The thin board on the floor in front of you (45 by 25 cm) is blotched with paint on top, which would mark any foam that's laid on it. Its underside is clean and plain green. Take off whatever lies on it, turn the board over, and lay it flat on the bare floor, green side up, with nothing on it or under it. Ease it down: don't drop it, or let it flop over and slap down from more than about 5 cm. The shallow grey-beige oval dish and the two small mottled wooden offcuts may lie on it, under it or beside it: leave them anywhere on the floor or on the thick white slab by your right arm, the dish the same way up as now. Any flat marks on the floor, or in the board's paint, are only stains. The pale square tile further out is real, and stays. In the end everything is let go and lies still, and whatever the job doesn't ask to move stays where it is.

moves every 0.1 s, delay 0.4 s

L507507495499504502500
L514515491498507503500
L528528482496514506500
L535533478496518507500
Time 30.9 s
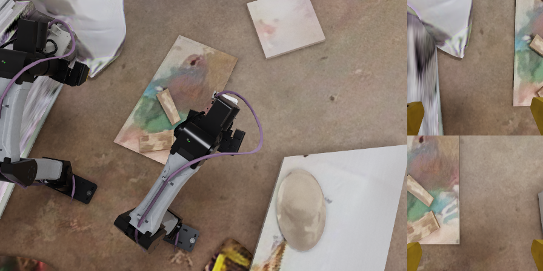C573 R508766335517589543592501461095 L406767381519588543592500460094

L541535476497520508500
L541536477498520508500
L541537478499520508500
L541537479499519507500
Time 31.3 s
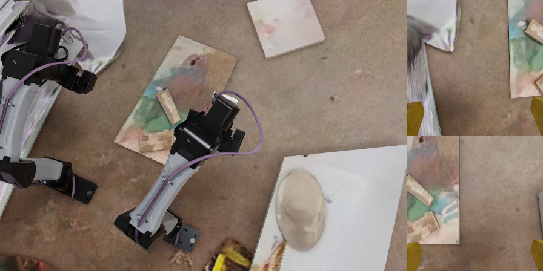C573 R508766335517589543592501461095 L414777375519593532585501447094

L543538481498519507500
L544540482497519507500
L545543481496519508500
L545543479496519507500
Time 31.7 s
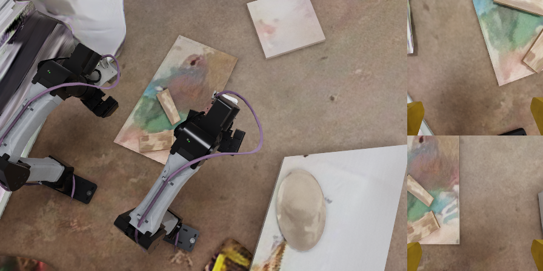C573 R508766335517589543592501461095 L428790364516597520567504426094

L546542478496519507500
L545542478495520507500
L541539480496518506500
L537534483496517505500
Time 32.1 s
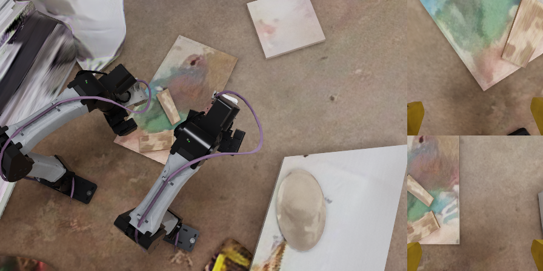C573 R508766335517589543592501461095 L442805356510599510546504411094

L530522488497513502500
L526514492498511501500
L518505496499507499500
L512500498499504498500
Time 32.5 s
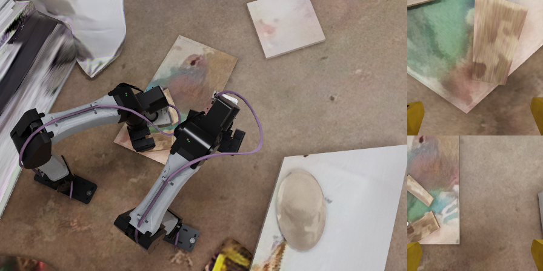C573 R508766335517589543592501461095 L454819347500600502527502404094

L507498499
L505497499
L505497499
L505497499
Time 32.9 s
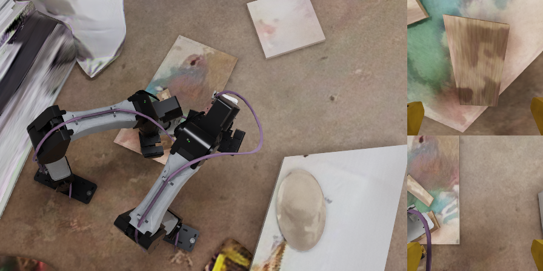C573 R508766335517589543592501461095 L459823346498600501519501402094

L504498499
L502499499
hold
hold
hold
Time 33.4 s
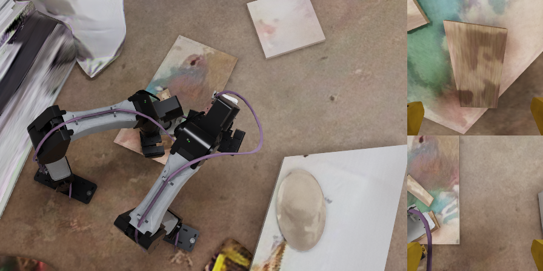C573 R508766335517589543592501461095 L460823346500600501518501402094

hold
hold
L500511500500503501491
L502522499500507501491
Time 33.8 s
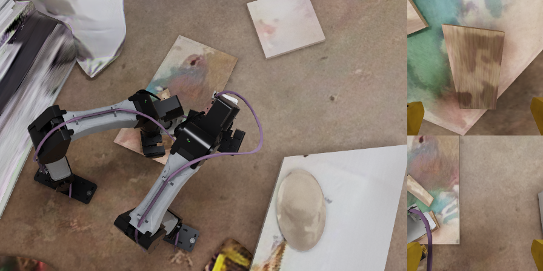C573 R508766335517589543592501461095 L461823346500600500517500402094

L502531499500509501491
L502536498501510501500
L502532498501507500500
L503526500501505498500
L503519501502502498500
L502515501
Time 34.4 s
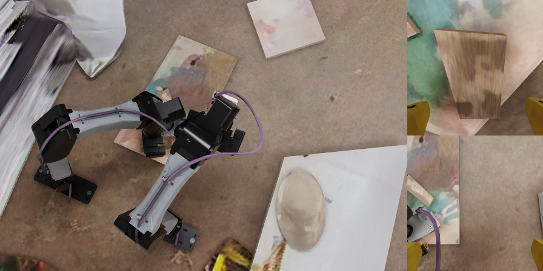C573 R508766335517589543592501461095 L461830345498600499511499401082

L500511501
L499508500
L497507499501501500490
L497506499500501501490
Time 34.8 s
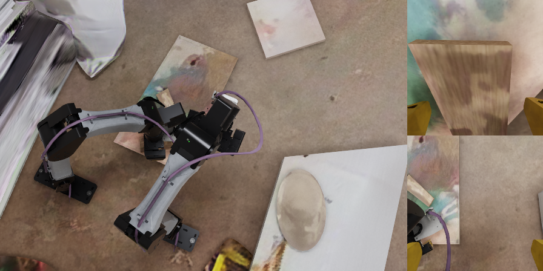C573 R508766335517589543592501461095 L462835345499600499507500400082

L496506499500500501494
L496505499
L496505499
L497503499
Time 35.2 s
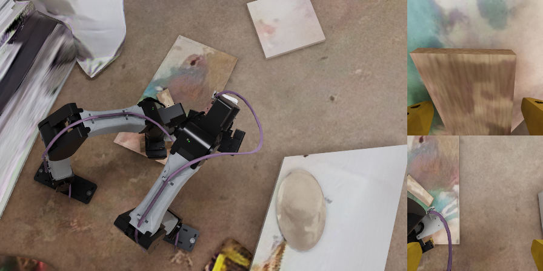C573 R508766335517589543592501461095 L462836346500600500507500400073

L499501500501500500460
L500500501501500500460
L500500500501500500460
L500499500501500500460
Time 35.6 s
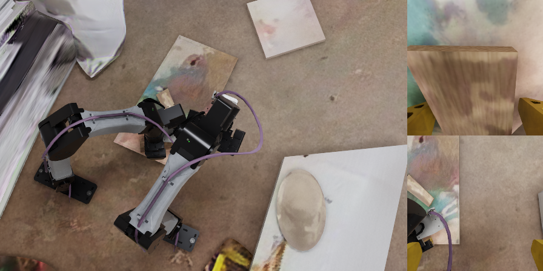C573 R508766335517589543592501461095 L461838345499600500507500400072

L500500500501500500460
hold
hold
hold
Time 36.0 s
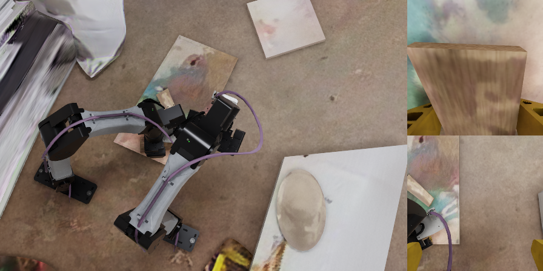C573 R508766335517589543592501461095 L461838345499600500507500400059

hold
L497490500500498500490
L494481501500496500490
R495507505498497500500 L478467506499486500490
R490514511496494500500 L463455511500477499490
R482528520493489500500 L443459516500465499490
R476539528490485499500 L427473519499457501490
R473546534489482499494 L418488518497453503490
R474546536489482498494 L417495518497451503490
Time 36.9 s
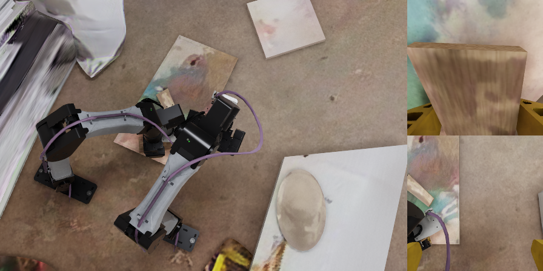C573 R507767336516589543593501463095 L459832346501600501514501401059

R474545537490481497493 L420495519498451501490
R474545537490481497500 L422494519499452500490
R473545537490480497495 L428497518500453500490
R473546537490480497500 L434502515499454500490
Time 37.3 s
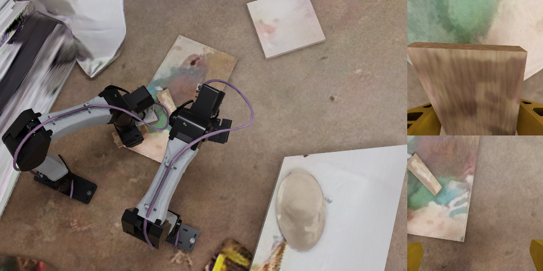C573 R497781345507594533598499481089 L434827353499600500556500417059

R472546536489479497500 L450514510499466500490
R471546535489479498500 L464522508500477500490
R471544535489479498495 L481524507501488499490
R471540536491479498495 L491522509502493499490
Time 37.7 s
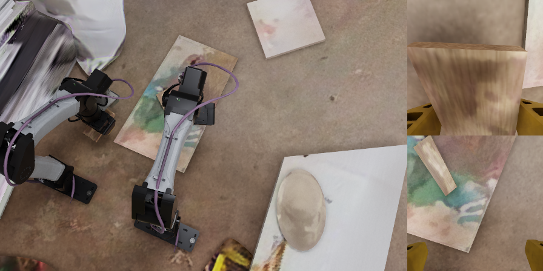C573 R488796357502597523600497502083 L409828359499600500590501457059

R474533532492481498495 L496516510503496499490
R477529527493482498500 L498512509503497499490
R483522519494486499500 L499507508503497499490
R487516512494489499500 L498505507502497499490
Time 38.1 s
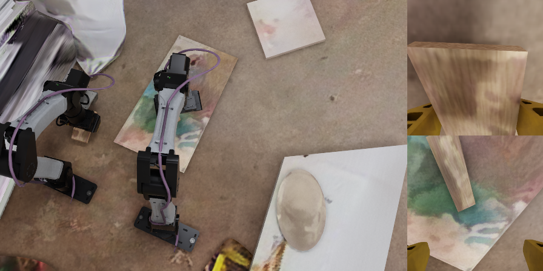C573 R478812368499600509597499524079 L400836359499600497597501474059

R492509505496492499500 L498502505501497499490
R494504500496495499500 L498500504500497499490
R496501496497496499500 L498499504
R497501496497497499500 L497499504
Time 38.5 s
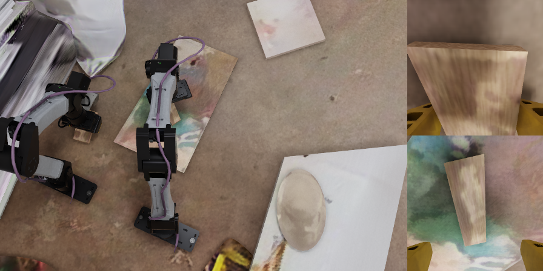C573 R472821377499600504593499537076 L401839360499600499597501475059

R497502495496497499500 L497499504
R497502495496498499500 L497499504
R497502496497498500500 L498499504
R498502496 L498499504
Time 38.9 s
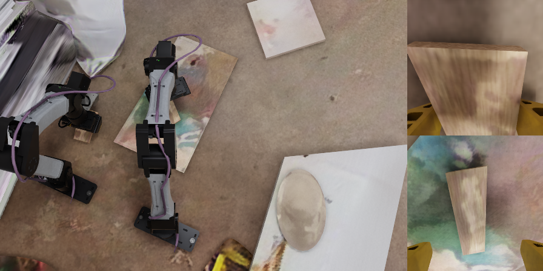C573 R472822378499600504592499540076 L401840360499600499597501475059

R499501497 L498499503
R500501498 L498499503
L498500503
L498500503
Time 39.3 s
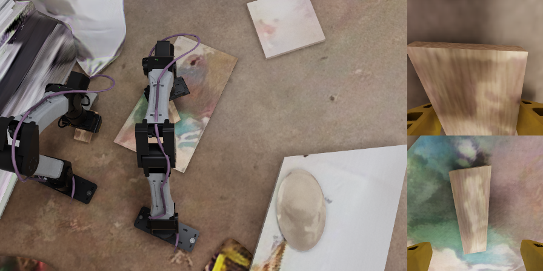C573 R471822378500600502591499542076 L401840360501600499597499476059

L498500503
L498500503
L499500502
L499500502
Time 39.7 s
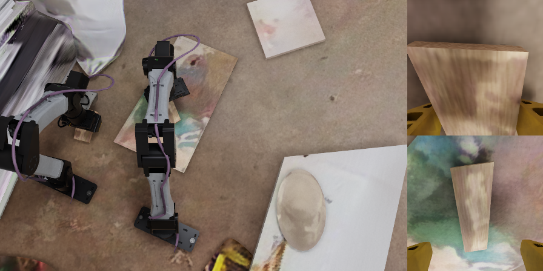C573 R471822377500600501591500542076 L400840361501600498597499477059

L499500502
L499500502
L499500502
R499511500500500500494 L499500502501500501536
R499521500500500500494 L499500502501500501536
R498532499500500500492 L499499502501500501530
R498537500500499500495 L500499497
R498531503 L501493497
R498524506 L502487498
R498515506503500500500 L503474500
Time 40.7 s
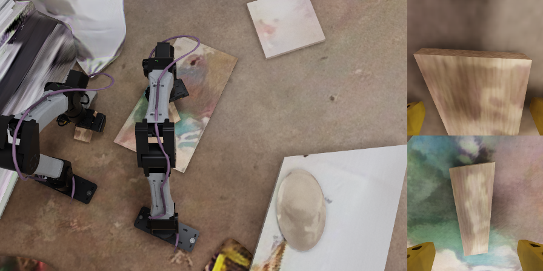C573 R471827376500600500591500542069 L400840362500600500597500477094

R498511505 L504463502
R498508503 L504459501
R498506501 L504461497
R498504500501500500490 L502471492497501500500
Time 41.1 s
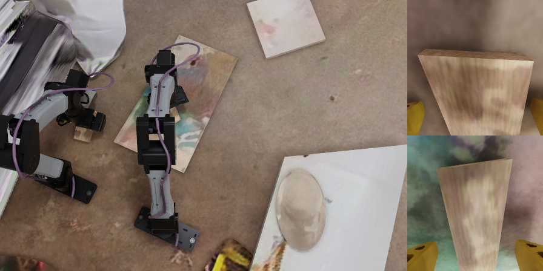C573 R471835376500600499591500542066 L400838363499600499597501478094

R498503499500500500490 L502478490496501500500
R498503499500500500460 L501485489496501500500
R498502499500500500460 L502489491
R499502499500500500460 L502492493
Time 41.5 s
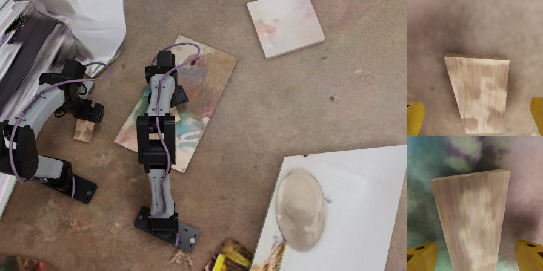C573 R471836377500600501591500542062 L401827366500600502598501478094

R499501499500500500465 L503493495
R500501498500500500465 L503493496
R500501498500500500465 L503493497
R500501498 L503494497
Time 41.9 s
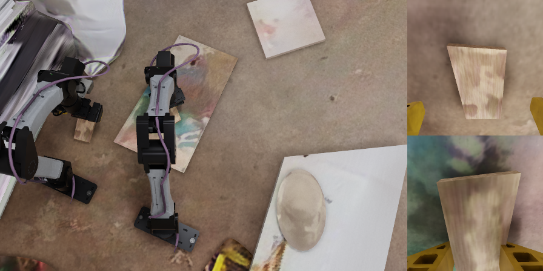C573 R470837377500600501591500543036 L400825365499600500598501479094

L503496498
L502498498
L502499499
hold
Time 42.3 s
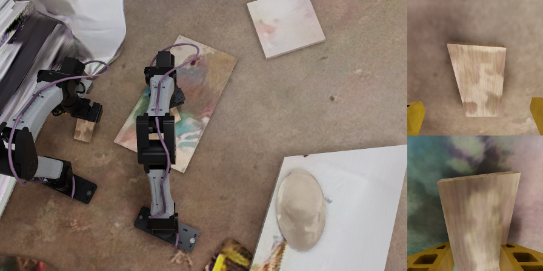C573 R470837377500600501590499543036 L400824365499600500598501478094

hold
hold
hold
R503491499499499500490
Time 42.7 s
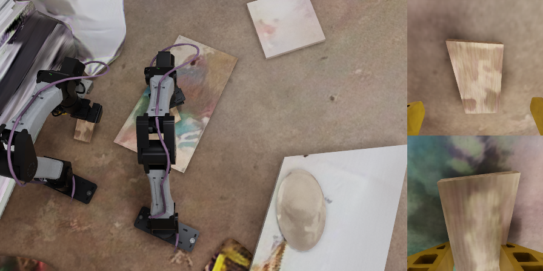C573 R470837377500600502590499543036 L401823364499600499597501478094

R507482498499497500490
R526470498499493500490 L507501505500495499500
R546458498500488500490 L513501510499490499500
R568460501502484499490 L526503519498479498500
R581467500502480499490 L536507526496470498500
R582475498502476499490 L544510531494462497500
R580482498501474499490 L547510534495457497500
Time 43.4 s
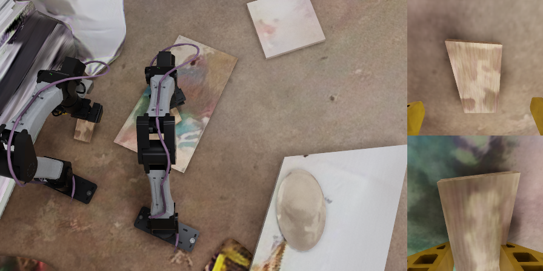C573 R474834376500600499588501547036 L402822365499600500598501480094

R579489498500473499490 L548510536495454497500
R579495496498472499490 L547510535495452497500
R579498495498471499490 L545512532494452497500
R579498494498470499490 L541513528493452498500
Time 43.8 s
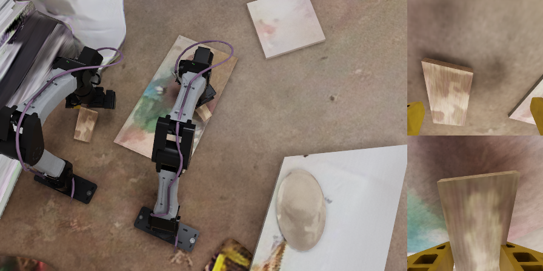C573 R501827376500600502580498560036 L415823375501600497600499508094

R562507493498475499490 L536516524492455498500
R545516492498480500490 L532517521492459499500
R523520491497486501490 L527520517493466499500
R511518498498490500490 L524521515493471500500
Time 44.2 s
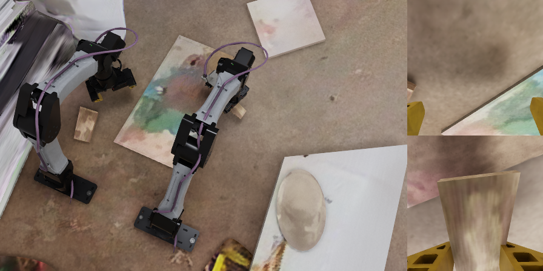C573 R527828377501600503565497576036 L431824387507600497587496549094

R508511502500494499490 L519522511494476500500
R508508502501496499490 L516522510494479500500
R506507500 L510520506495483501500
R505507498 L508519505496486501500
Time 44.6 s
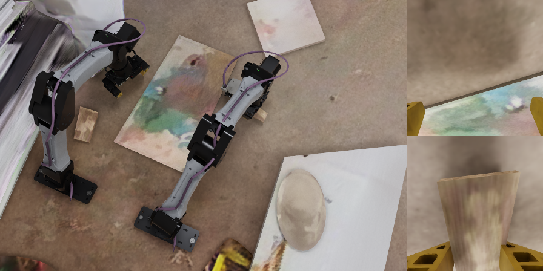C573 R538836374500600500553500585036 L441827394511599496565496576094

R505504498 L504516502496491501500
R505502498 L502514500497495501500
R505500498 L500513499497497501500
R505500498 L499513499497498501500
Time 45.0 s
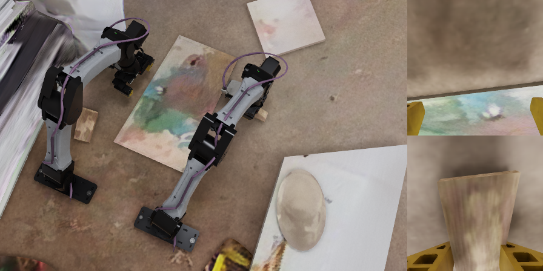C573 R538838375500600501550499586036 L445830397512599496551497586094

R505500498 L499513499497499501500
R505500498 L499513498497499501500
R505500498 L499512498497499501500
R503500499 L499508499
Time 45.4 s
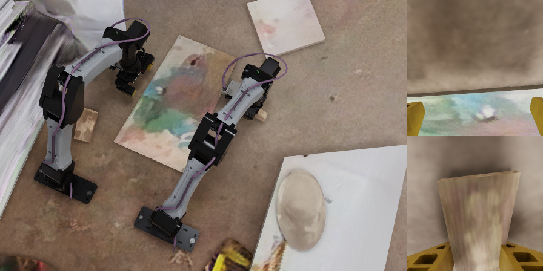C573 R538839375500600501550499587036 L446830398513599496548498588094

R503500499 L498504499
R503500499 L498502499
R503500499
R503499499
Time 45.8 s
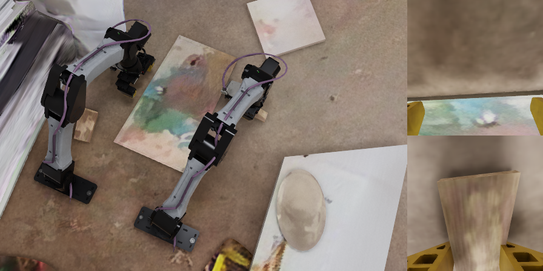C573 R539839375500600501549499587036 L446833398512599494547500588094

R502499499
hold
hold
hold
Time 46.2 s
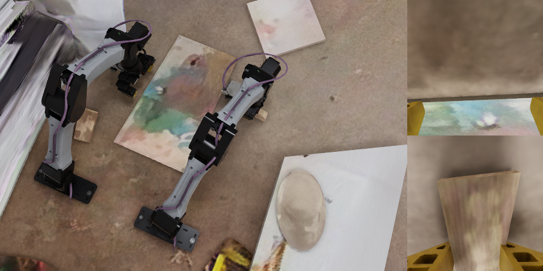C573 R539839375500600501549499587036 L446833398513599493547500588094

R500499500500501499530
R500499500500501499530
R500499500500500499527
hold
R498500501
R498499501
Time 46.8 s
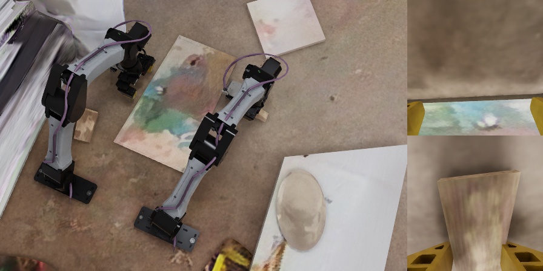C573 R540839375501600500549499587064 L446834397512599493547500588094

R498499500
R497493500501502501500
R496486501501503502500
R491472502500509503500
R485460502500515505500
R473465501499528508500
